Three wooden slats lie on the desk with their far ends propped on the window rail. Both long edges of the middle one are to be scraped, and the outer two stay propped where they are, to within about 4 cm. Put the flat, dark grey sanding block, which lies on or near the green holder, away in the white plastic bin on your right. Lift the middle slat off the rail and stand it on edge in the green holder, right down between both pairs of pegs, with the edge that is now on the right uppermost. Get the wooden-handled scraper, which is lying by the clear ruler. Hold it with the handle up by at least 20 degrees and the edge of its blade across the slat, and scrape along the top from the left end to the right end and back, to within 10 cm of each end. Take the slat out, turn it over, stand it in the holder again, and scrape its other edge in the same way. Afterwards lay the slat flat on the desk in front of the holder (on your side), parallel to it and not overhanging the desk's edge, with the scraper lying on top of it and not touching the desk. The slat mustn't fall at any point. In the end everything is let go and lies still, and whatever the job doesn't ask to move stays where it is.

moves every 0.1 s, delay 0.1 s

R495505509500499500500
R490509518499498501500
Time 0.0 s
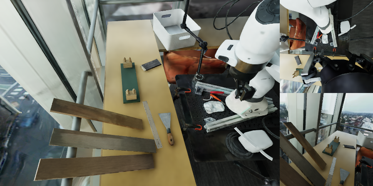C553 R590615343529594518510516402088e681532371

R483515531498497502500
R479519541498496502500
R473526555497495502500
R468531564496494502500
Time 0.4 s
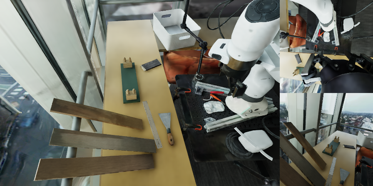C553 R585619351526595518512515402088e680532371

R464535571496493502500
R462538575496493502500
R461539575496492501500
R461540575495492501500
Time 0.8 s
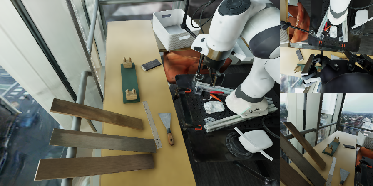C553 R575629371520597516517512402088e676530371

R460540575495492501500
R459540576496492501500
R459540577496492501500
R457540577496492500500
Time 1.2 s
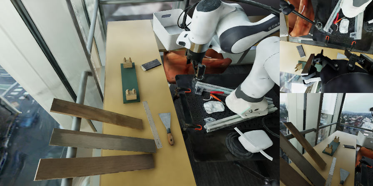C553 R564640392514598512524509403088e663526372

R455540579496492500500
R454540581497491500500
R453542582498491500500
R453543582497491500500
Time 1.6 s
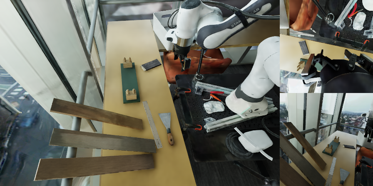C553 R553650413510599509530506405088e643524376

R452544581496492501500
R452544581496492501500
R451545582496492502500
R451545582496492502500
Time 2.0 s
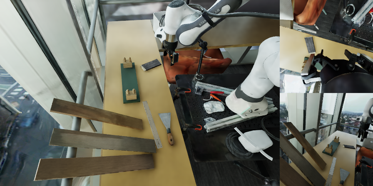C553 R541661435506600506537503407088e621528383

R451548581496492502500
R451550579496492502500
R454553569497492502500
R457556561497493502500
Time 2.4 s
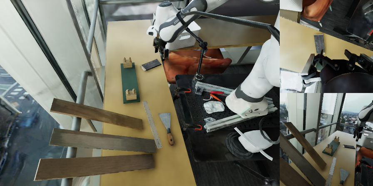C553 R531672457503600503543501410088e602538393

R465555544497494502500
R471552532497496502500
R479541520497497502500
R483531513498498502500
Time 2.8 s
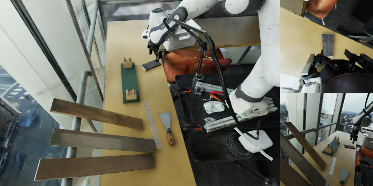C553 R524687469503600502548500412088e591551402

R487518508498499502500
R489509506499499503500
R490503504499499503500
R492501504499499503500
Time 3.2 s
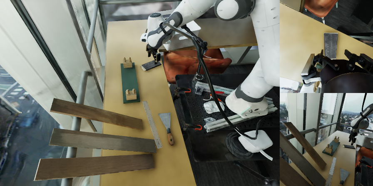C553 R522693471503600501548500412088e588556405

R493501503
R494502503
R495502503
R496502503
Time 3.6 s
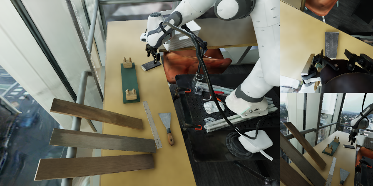C553 R521693471501600501549500413088e588556406

R498503502
R498502500
hold
hold
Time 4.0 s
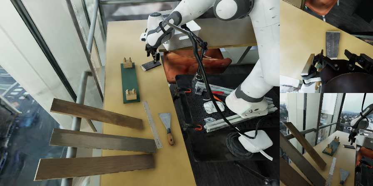C553 R520693472501600500549500413088e588557407

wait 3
R502507501500501499500
R504514503
R504525503
R503534504
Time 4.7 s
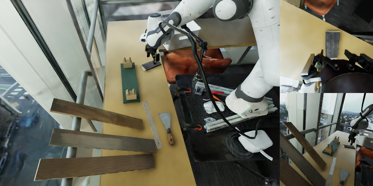C553 R521695472501600500549500413088e587558407

R502533504
R500528503
R498517503
R497508503
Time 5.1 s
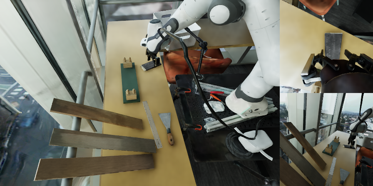C553 R522704472502600500548499413088e584563409

R497501502
R498499502
R499499501
hold
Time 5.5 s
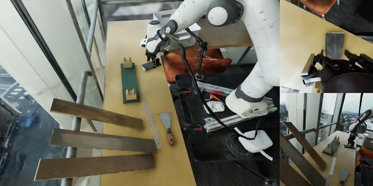C553 R521705473502600501548500413088e584564410

hold
hold
hold
hold
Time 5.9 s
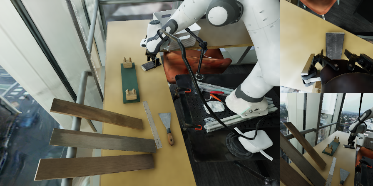C553 R521705473501600500548500412088e584564410

hold
R500499500500501500460
R500499500500501500460
R500499500500501500460
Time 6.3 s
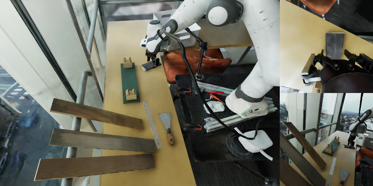C553 R521705473501600500548500412080e584564410

R500499500500500499460
R500499500500500499460
R500499500500500499460
R500491500500500499460
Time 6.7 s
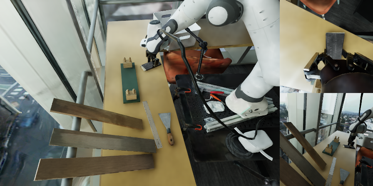C553 R521705473501600500548500412066e584564410

R500483500
R501463500
R503444499500501499490
R504421501500503499490
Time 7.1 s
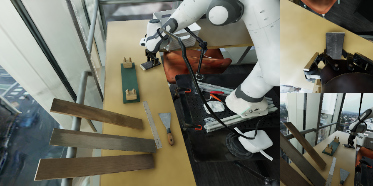C553 R520702474500600500548500412066e585562409

R507406502500506499490
R509398504501510499490
R510396506501513500490
R510399509502518500490
